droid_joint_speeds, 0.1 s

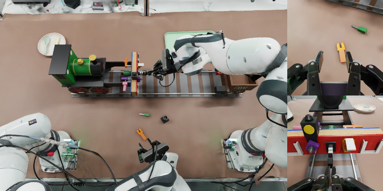R joints 60 19 -16 -127 110 140 -139, 389 -10 140, 2 81 -58, 100 -1 1, 4. L joints 25 -60 -123 -99 -9 97 -118, -10 24 114, 66 44 -62, 49 -87 -10, 46. Camera -92 21 1039, 35 1 -94, 0 -100 -1

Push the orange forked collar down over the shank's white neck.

[0.00, 0.00, 0.00, 0.00, 0.00, 0.00, 0.00, 0.95, 0.20, -0.42, -0.08, 0.49, -0.13, -0.20, -0.32, 0.47]
